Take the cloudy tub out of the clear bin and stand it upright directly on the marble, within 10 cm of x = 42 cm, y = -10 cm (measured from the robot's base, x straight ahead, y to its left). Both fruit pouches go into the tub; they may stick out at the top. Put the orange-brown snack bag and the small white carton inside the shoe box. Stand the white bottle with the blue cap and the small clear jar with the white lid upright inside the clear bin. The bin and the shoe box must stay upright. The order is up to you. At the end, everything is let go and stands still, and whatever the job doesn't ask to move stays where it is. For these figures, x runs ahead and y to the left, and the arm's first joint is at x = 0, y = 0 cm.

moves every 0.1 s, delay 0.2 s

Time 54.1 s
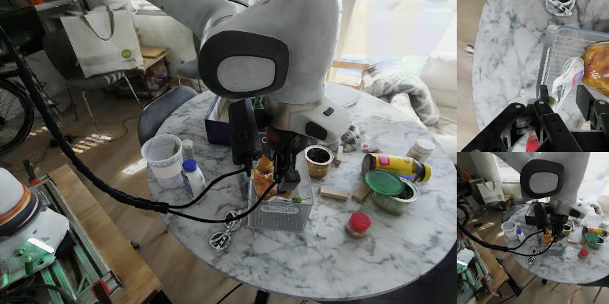C543 R526603328500600498494502600036e416487329

R514515501
R512516501
R511516500
R511516500
R511516500
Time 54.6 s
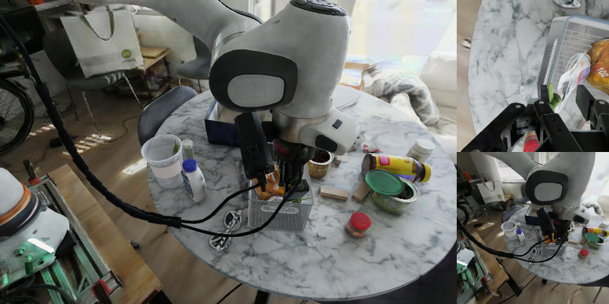C543 R528606328500600499492501600036e419489329

R511516500
R510513500
R510510500
R510507501
R509506501
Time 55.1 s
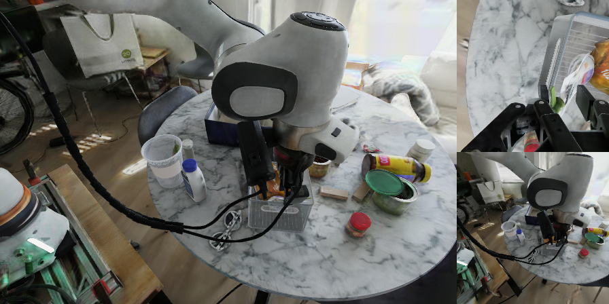C543 R528609327500600499492501600036e421490329

R509506501
R509506501
R508506500
R506505500
R503503500
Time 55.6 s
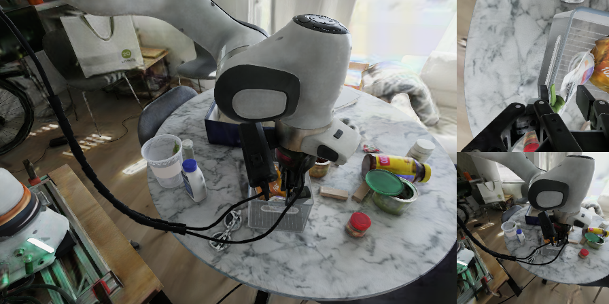C543 R530610327500600500492500600036e422491329

hold
hold
R498498500
R498498500
R497498500
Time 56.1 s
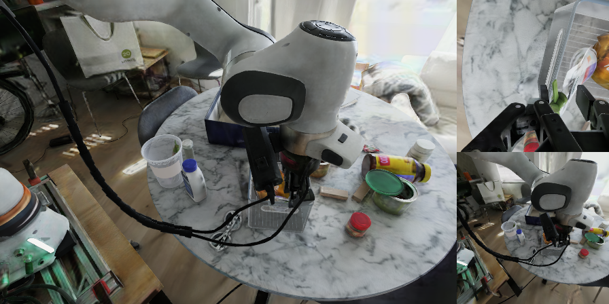C543 R531611328500600500492500600036e423492329

R497498500
R497498500
R497498500
R497498500
R497498500
R497498506
R496498511
R496501516
R496503519
R497507519
R497509519
R498509513499503501464
R498508508499503500464
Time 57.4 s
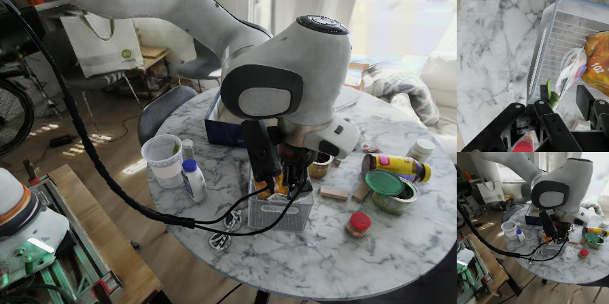C543 R530611334500600501490499600035e423492330

R499507503499503500467
R500507501499503500477
R500506501499503500487
R500506501
R500506501
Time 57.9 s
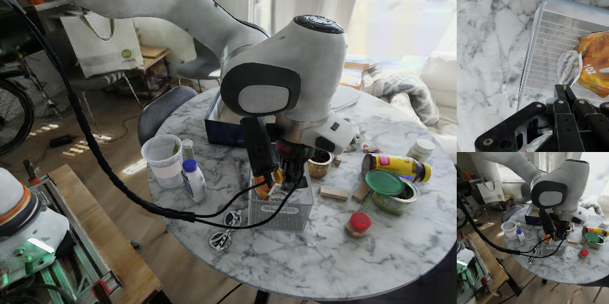C543 R530611335499600501492499600004e423492331

R500506500
R500506500
R500506499
R500506499
R500506499
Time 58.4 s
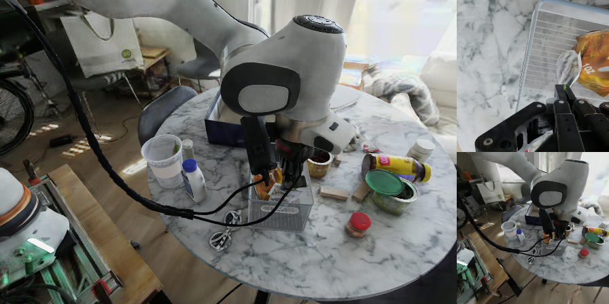C543 R530612336499600501494499600004e423492331

R499495500
R497484501
R496472503
R494461503
R493442502
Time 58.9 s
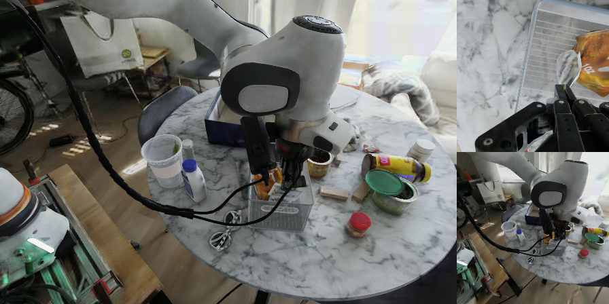C543 R530611337500600501494499600003e421491331

R492427500
R492413499
R493430497
R493428497
R482436501498503500498
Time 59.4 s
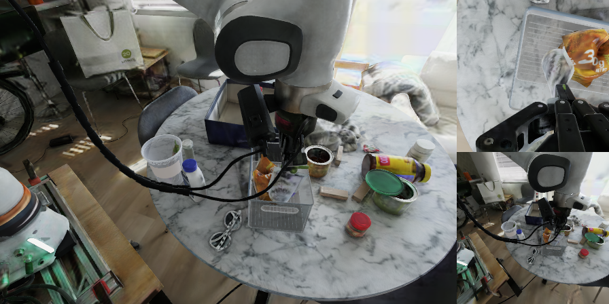C543 R529593339500600502494498600002e416487331

R471436506498507500498
R460449510498511500498
R451462512498514500498
R445475511498516500498
R455483505498511500498
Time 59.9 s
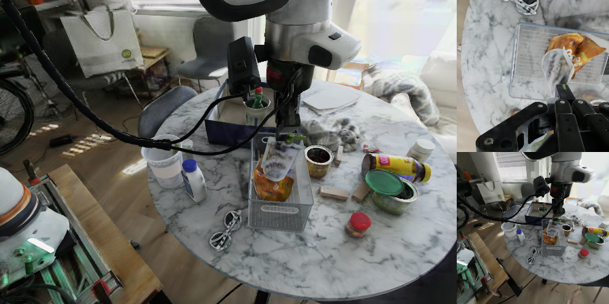C543 R520577344500600502506498600002e404481329

R455485505498511500498
R455485506498512499498
R451484509498515498498
R461484507499511498498
R460483508499511497498
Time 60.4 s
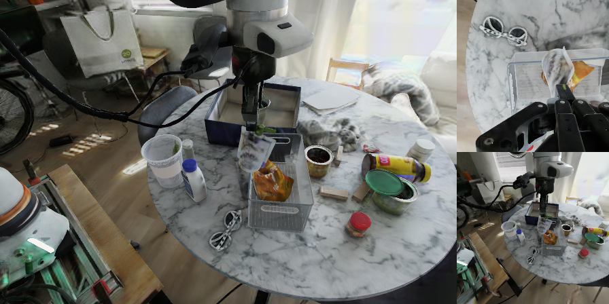C543 R506576349497600501522500598002e394477328

R458484508499512497498
R454485510498514496498
R463485507498511496498
R461485507498511496498
R459485508499512496498
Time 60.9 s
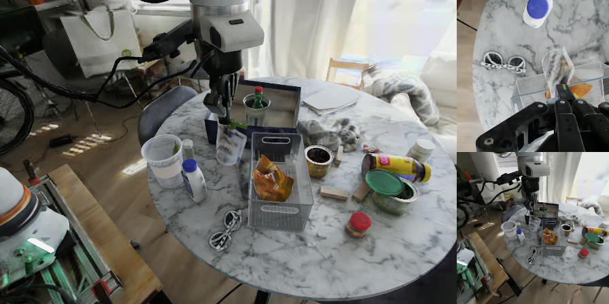C543 R491575355496600501539501592002e381474326

R455485509499514496498
R464486506499511496498
R463486508499511496498
R460487509499513496498
R455487512499515497498
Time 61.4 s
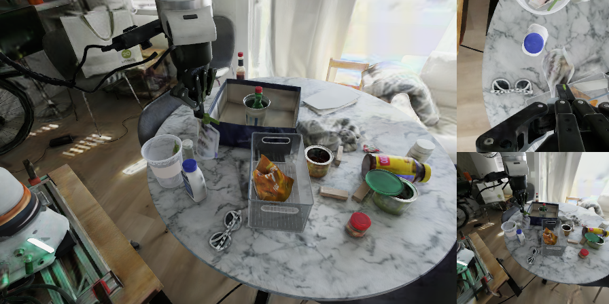C543 R479574359497600501552501586002e371473323

R464488509499511497498
R461487510500512497498
R458488510501513498498
R452488513501515498498
R461488509501512498498
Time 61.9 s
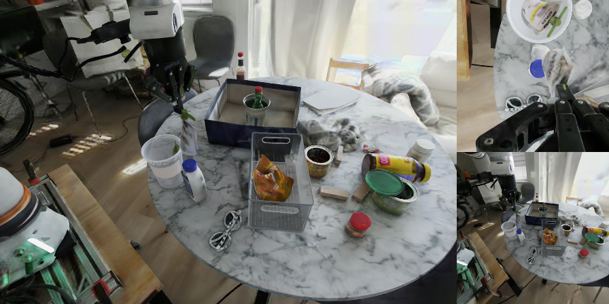C543 R465574365498600500567501575002e359474321

R462488508500512498498
R464488507500511499498
R466489507500511499498
R469490507500510499498
R473490505500508499498
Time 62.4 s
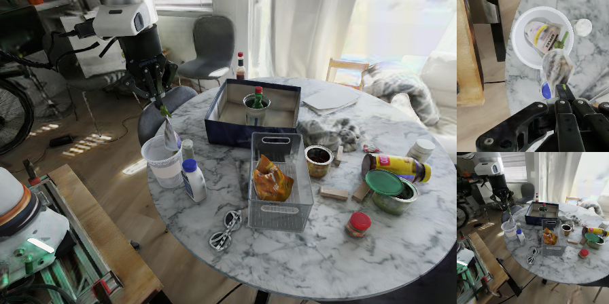C543 R454573369499600500576501565002e351476319

R479490502500506499498
R482491501501504499498
R484493501501504499498
R485494502500503499498
R485495502
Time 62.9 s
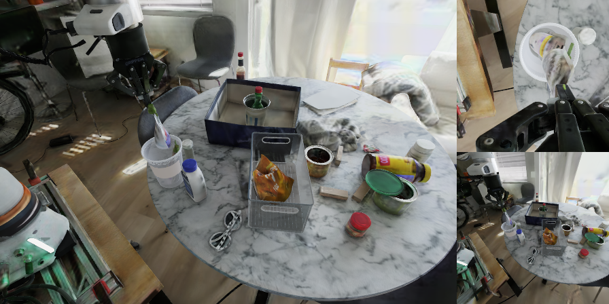C543 R448574371499600500581501558002e345478317

R486495503500502499498
R487495503
R490493502
R493492501
R495491500
